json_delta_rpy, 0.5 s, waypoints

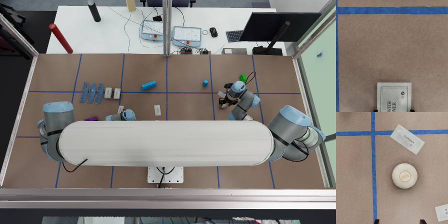R 427 -459 140, 0 0 -100, -5 -100 0, 58. L 283 249 11, 0 0 -100, 100 -4 0, 46. Camera -160 4 1564, 35 -1 -94, -1 -100 1

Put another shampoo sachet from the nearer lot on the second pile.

{"right": {"grip": 0.66}, "left": {"position": {"x": 0.2, "y": 0.0, "z": 36.5}, "rotation": {"roll": 0.0, "pitch": 0.0, "yaw": -0.1}, "grip": 0.27}}
